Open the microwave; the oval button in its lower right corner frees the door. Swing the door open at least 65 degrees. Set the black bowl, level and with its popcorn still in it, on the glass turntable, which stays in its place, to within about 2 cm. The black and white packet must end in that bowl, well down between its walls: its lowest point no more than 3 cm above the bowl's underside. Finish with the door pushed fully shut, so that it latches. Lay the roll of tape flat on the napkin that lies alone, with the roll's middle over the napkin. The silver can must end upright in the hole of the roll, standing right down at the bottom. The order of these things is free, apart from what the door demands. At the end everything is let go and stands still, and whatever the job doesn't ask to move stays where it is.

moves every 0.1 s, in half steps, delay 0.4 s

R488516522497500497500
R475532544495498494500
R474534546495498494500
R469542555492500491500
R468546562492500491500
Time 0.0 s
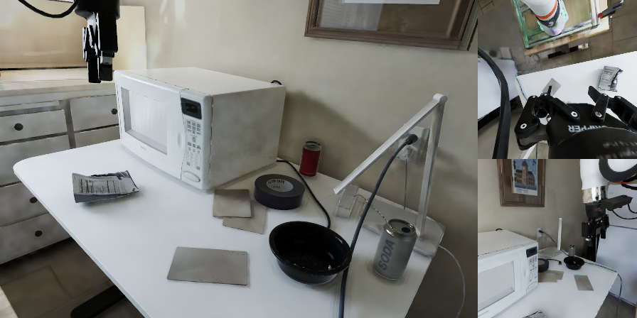C523 R438531392504597477443521580089e373450307

R467548571491500490500
R476534557492500491500
R479536560492500491500
R480536564491500490500
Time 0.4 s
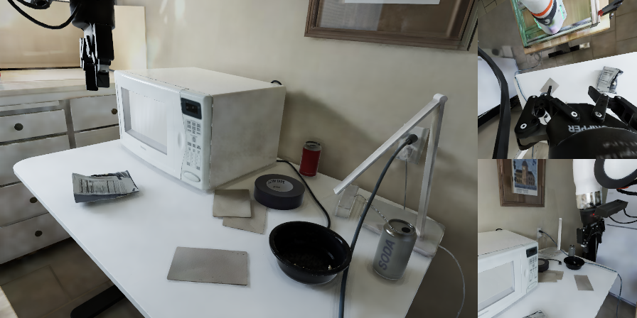C523 R434537398507596475443525578089e374449311

R474544572492500488500
R479534560492500491500
R476538563492500491500
R476538565491500490500
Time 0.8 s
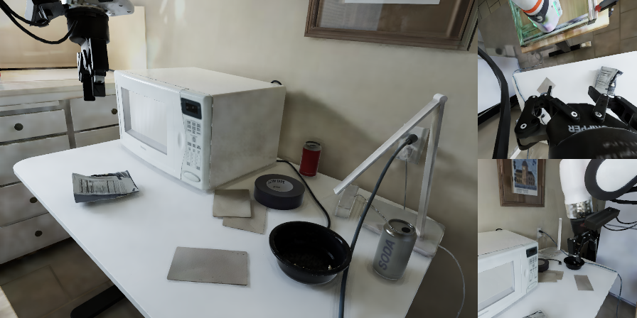C523 R429543406511595471443530576089e379447318

R471544575492500488500
R477536561495500491500
R476540565493500493500
R474542570492500491500
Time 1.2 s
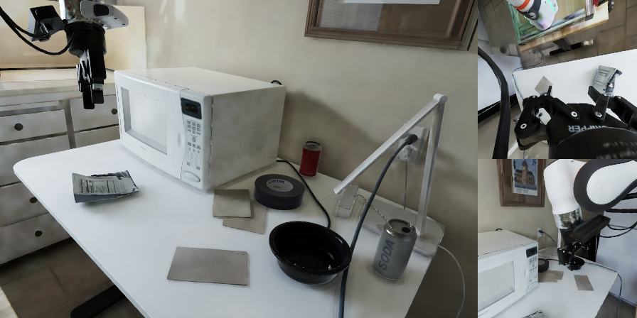C523 R424549414515593467444535575089e384446327

R468546578491500490500
R473536563492500491500
R472538561490502492500
R472538564489502491500
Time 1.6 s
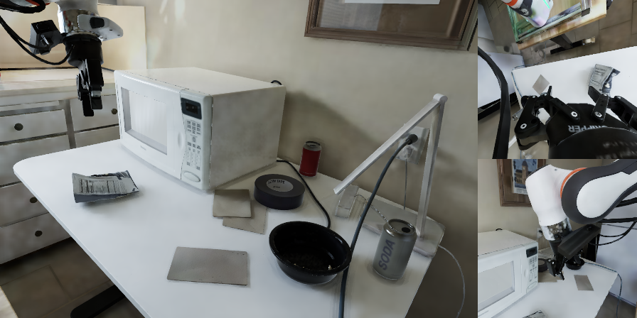C523 R420555422520591464444540573089e392447337

R467542571488502490500
R473534557489502491500
R472538561489502491500
R472540564491502490500
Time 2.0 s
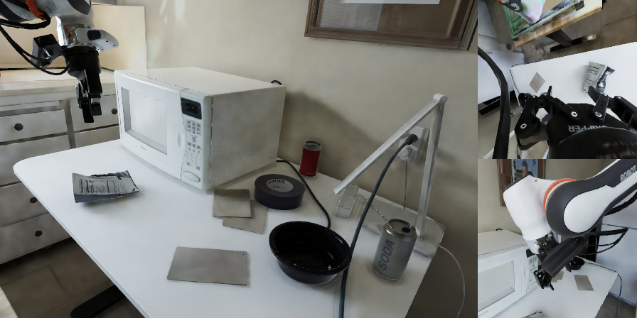C523 R416562431524589462445545571089e400450349

R468544572489500488500
R475534558491502490500
R475542558491502490500
R476546563489502488500
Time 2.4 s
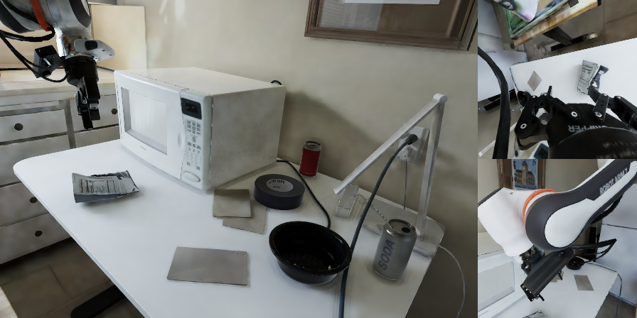C523 R411568439528587459446550568089e407456361

R476548565489502488500
R481540556491502490500
R485542543492502491500
R494540532495502491500
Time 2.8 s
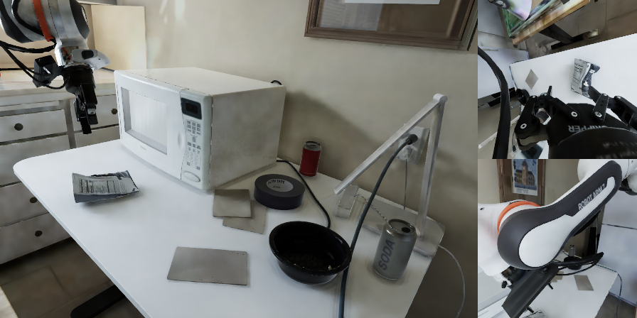C523 R406574448532584456447554566089e409464373

R500536524496502493500
R503530519496502493500
R504524516496502493500
R504518513496502493500
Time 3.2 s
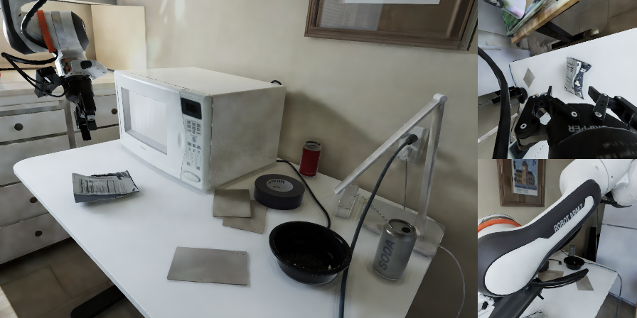C523 R402582455535581454449558563089e409474383

R502514511499502493500
R504512510499502493500
R504512510499502493500
R504512510499502493500
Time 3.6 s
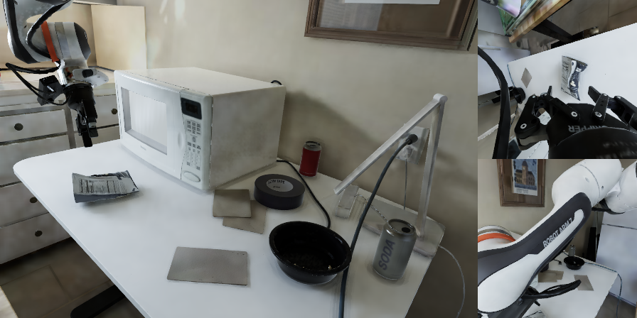C523 R401587457535581453449559563089e409479388

R504508507499500493500
R505504506499500493500
R506498503499500493500
R508496503499502493500
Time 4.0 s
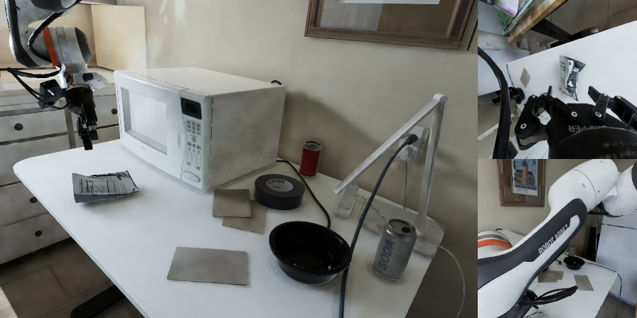C523 R400590458535580452450559563089e408481389

R510494502499502493500
R508494500499502493500
R508496500497502494500
R507496499497500494500
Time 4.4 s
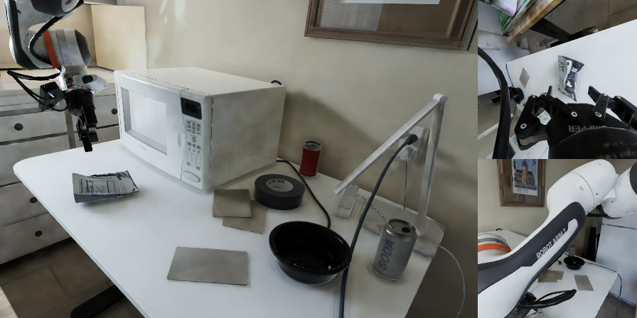C523 R400591459536580452450560562089e408482390

R507496499497500494500
R506496500497500494500
R507496502497500494500
R508494500497500494500
R508494500499500493500
R508494500499500493500
R513524496499504493500
R516552491499506493500
R520578487499508493500
R522596485500510494500
R519588485500508494500
R521576481500506494500
R524564476503502494500
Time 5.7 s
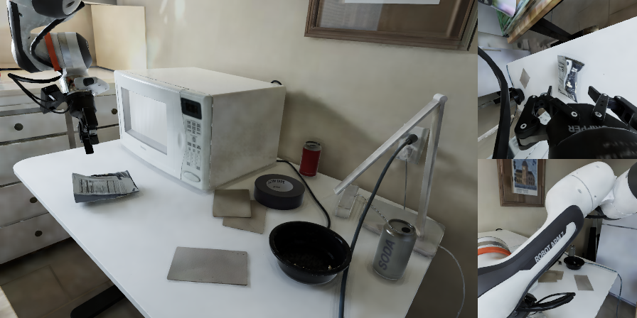C523 R401594458536579451451561563089e408484391

R522546477503500494500
R521534475
R516518482
R513508488
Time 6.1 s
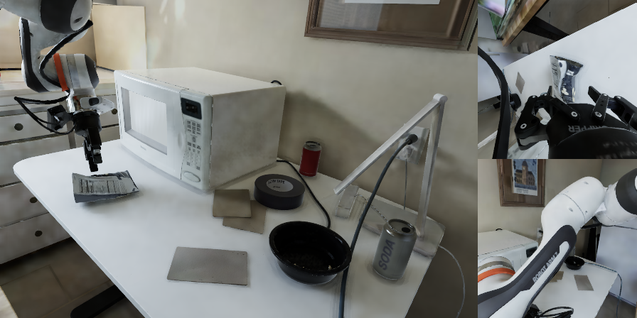C523 R403608455534579448454562564089e410489394

R512502492502500496460
R510498496502500496460
R510498496503500497460
R510498496503500497460
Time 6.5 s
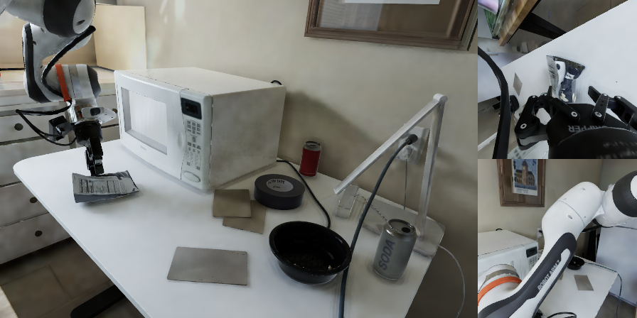C523 R405613453534579448455562564089e411490395

R510498496503500497460
R510500496503500497460
R509500495503500497460
R509500495502500496460
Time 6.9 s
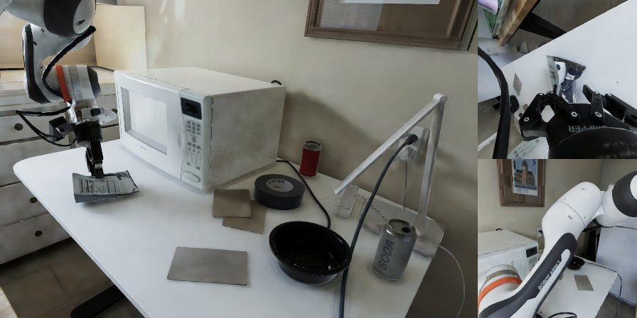C523 R405613453534579448455562564064e411490395

R507498496
R507498496
R507498496
R507498496
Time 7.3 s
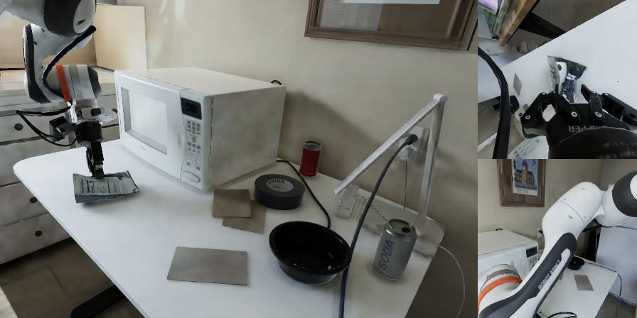C523 R405613453534579449455562564060e411490395

R506470495
R506442495
R504402496
R500368494
R496388490
R491420484
R490458480494498505490
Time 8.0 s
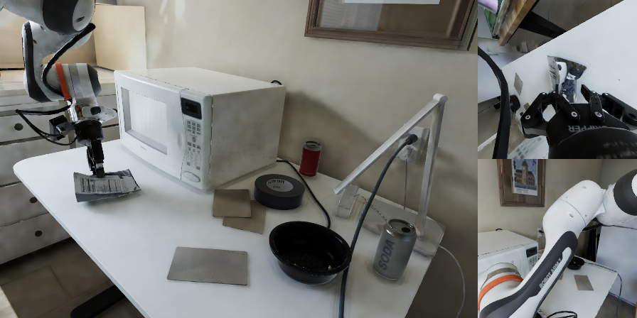C523 R406611453535579450456562565060e411488394

R491484478493500507490
R490492480491500508490
R489492485494500508490
R488490490494500508490
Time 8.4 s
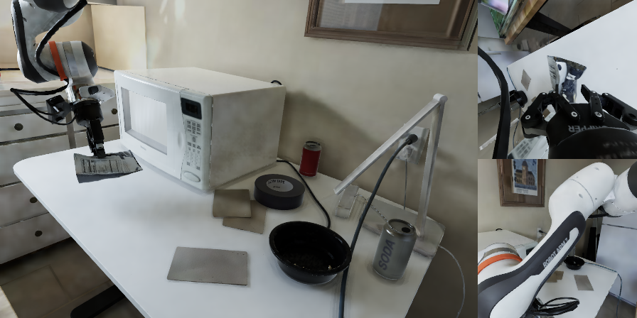C523 R407597455538579452458561567060e409481390

R486488491494500508490
R486488491494500508490
R486488491494500508490
R486488491494500508490
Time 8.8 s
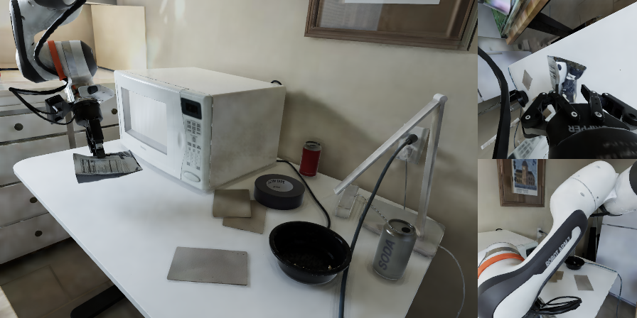C523 R408597453538578451458562566060e409480389

R486488491494500508490
R489488494495500507490
R493488495
R497490497
R499494499
R500496497
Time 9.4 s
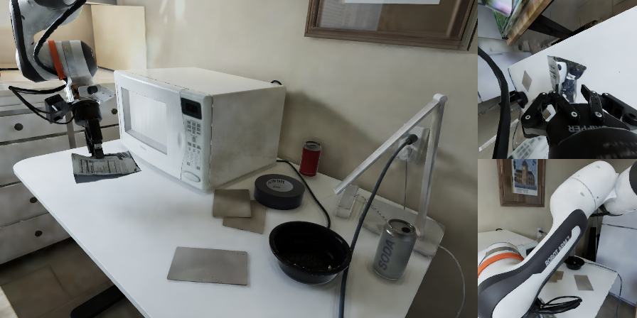C523 R407597453537579450457562566060e409480389

R500496497
R500496497
R499496499
R499496499
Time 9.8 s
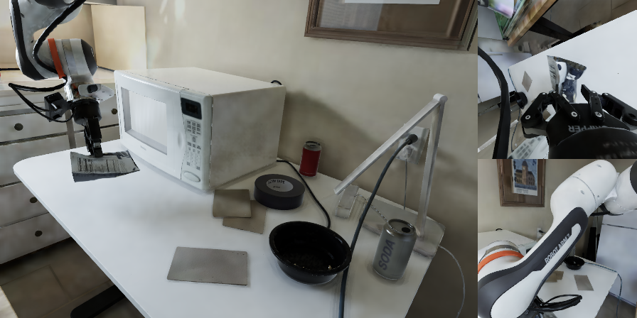C523 R406596452536579450456562565060e410480388

R499496499
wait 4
R527494488501494499490
R555494477504490499490
R559494476504490499490
R575496472507486496490
R583496470510482493490
R592496467512480492490
R571498473510482493490
R575496472510482493490
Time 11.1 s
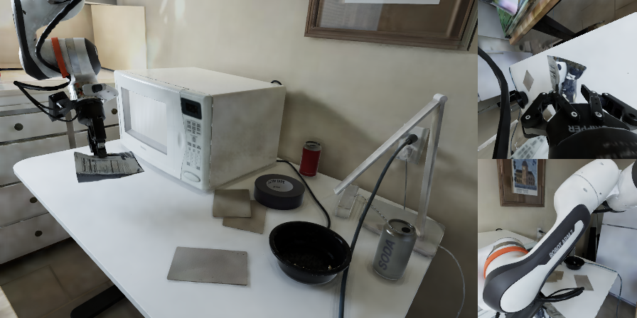C523 R411595449535579449454562564060e411477386

R579494471512480495490
R591494469513478493490
R573494476510482493490
R575492475510482493490
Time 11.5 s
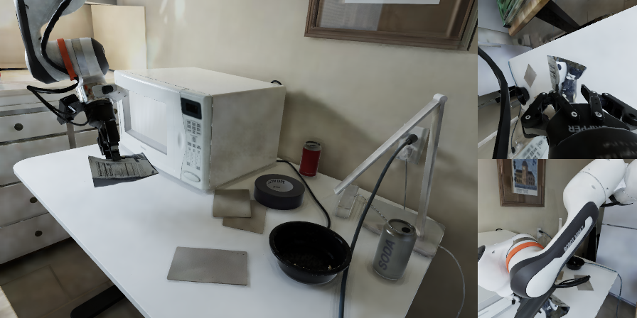C523 R422594444539580454451561563060e414471380

R576492474512480495490
R585492471512478495490
R569494478510482496490
R570492476512482495490
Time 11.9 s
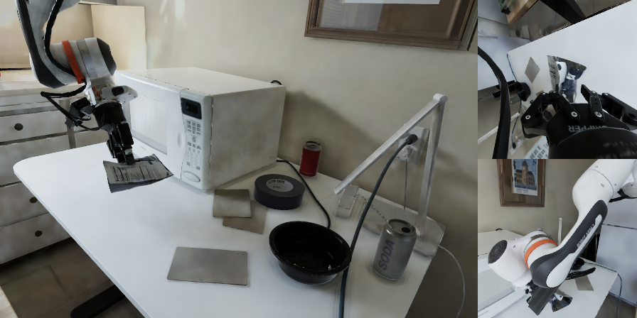C523 R433594439543580458448559562060e415466373

R575490478512480495490
R583490473512478495490
R566490480509480495490
R567490479510480496490
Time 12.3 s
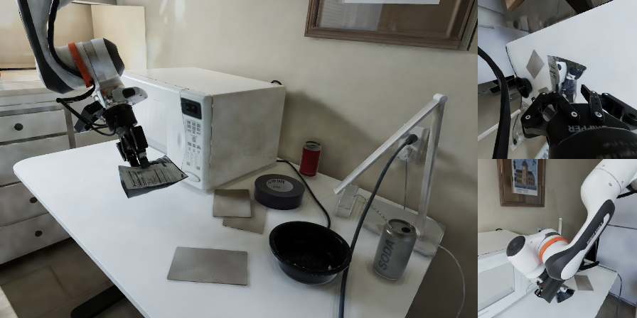C523 R444593435546581464445558561060e416461367

R570490479510480496490
R580490475510478496490
R562492481510482496490
R563490480510480496490
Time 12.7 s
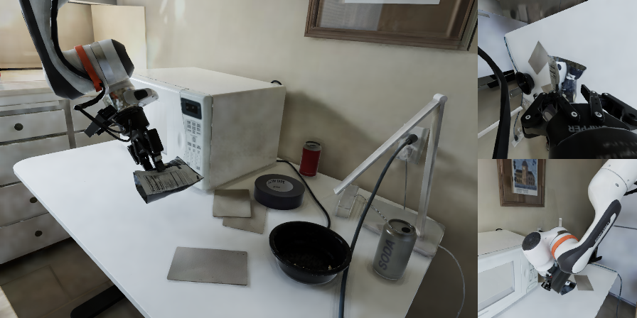C523 R455592430549582469442557559060e416458362

R566490480510478496490
R576488476510478496490
R560490483509482498490
R563490480510482499490
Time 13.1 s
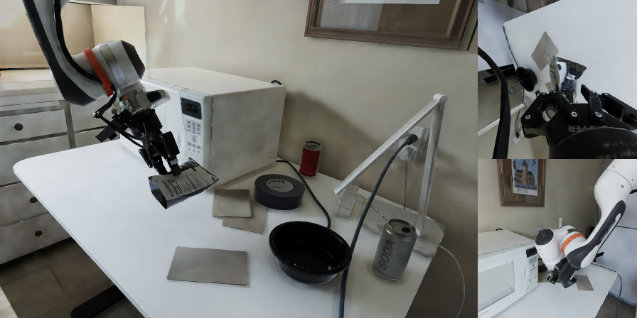C523 R466591425551582475440555557060e416456357

R567490482510478499490
R577490478510476499490
R557492483507480499490
R559492481507482499490
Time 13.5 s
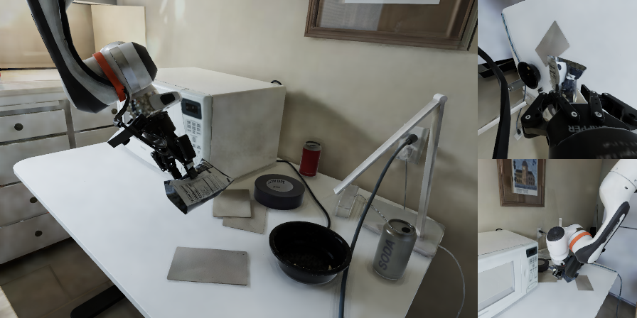C523 R477591420553582481437554555059e417454352

R562492484509480498490
R573490479510478499490
R556494484507482499490
R560494480507482499490
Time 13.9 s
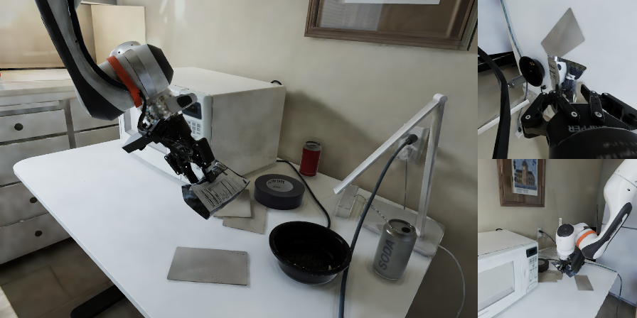C523 R488590416555583487433552553059e418453349

R563494483507480499490
R574492481508476500490
R560494488507480499490
R567494487508480500490
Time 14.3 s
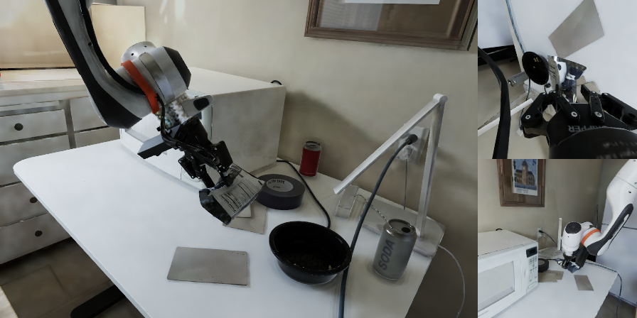C523 R498589411556583493430551551059e420453346

R570498490508480500490
R581500488508478500490
R565506494506482500490
R568512492506480503490
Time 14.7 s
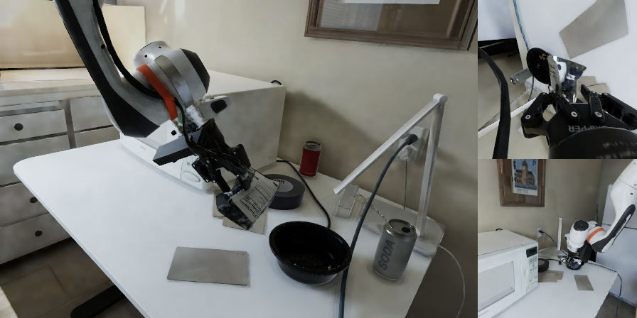C523 R508587406556583500427549547059e423453343

R572514493506478503490
R584512488508476503490
R568514492507480502490
R571518489506480503490
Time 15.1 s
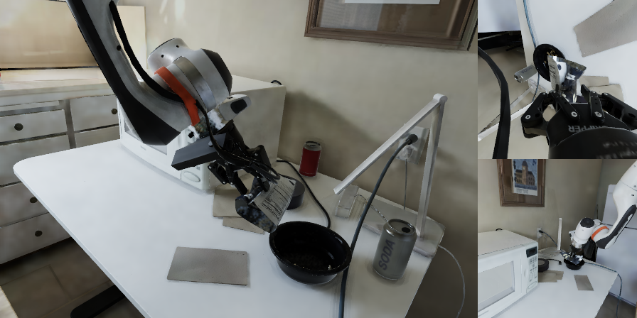C523 R518584401556582506425548545059e426454341

R573520490506480503490
R578520491507478502490
R568522495506482503490
R551540499506484503490
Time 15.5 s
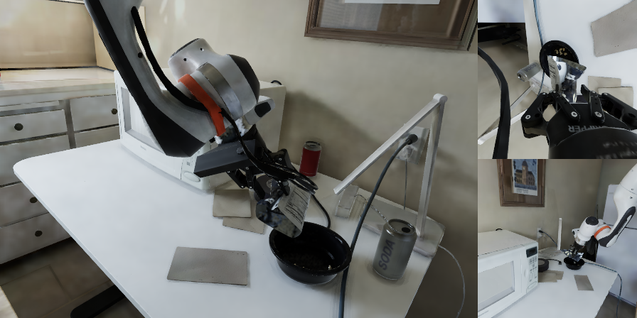C523 R528583397555582512422546541059e432456339

R534552510504488504490
R522558515503488503490
R518556516504492502490
R516550515506494503490
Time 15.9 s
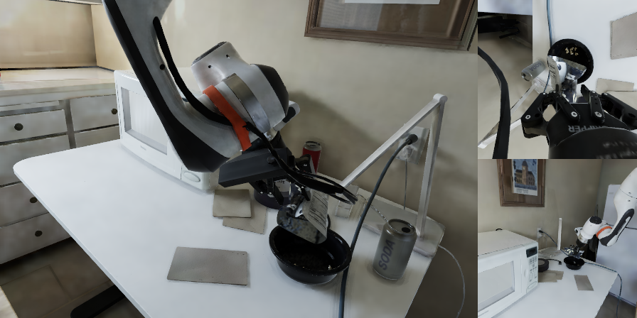C523 R538583392554582517419546537059e438459338

R516544515506496503490
R514540515506496503490
R509538516506494503490
R508538515506494503490
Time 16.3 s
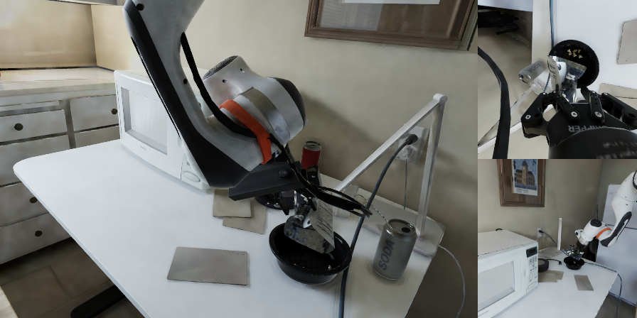C523 R541589391554582519418546534059e443463339

R508536512506496503490
R507530513506496503490
R504526513504498504490
R502522514
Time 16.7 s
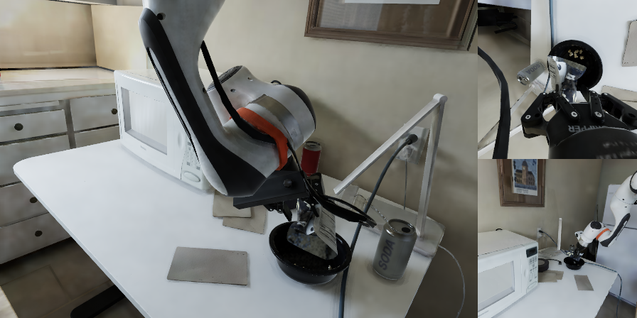C523 R543592391553582520417546533059e447465338

R498520515
R498518515
R498520515
R497520514
